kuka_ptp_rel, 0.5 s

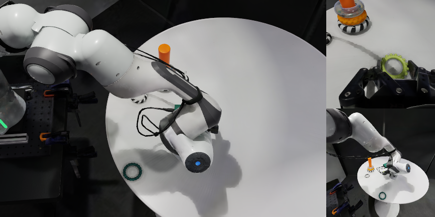R joints -18 56 -4 -84 58 110 43, 660 -76 11, 12 76 -64, 99 -16 -1, 67. Camera 494 -744 1210, 4 51 -86, 100 -8 0

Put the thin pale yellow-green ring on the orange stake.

PTP_REL {A1 0.28, A2 -0.35, A3 -0.24, A4 -0.56, A5 0.30, A6 0.32, A7 -0.13}
GRIP(24.9)
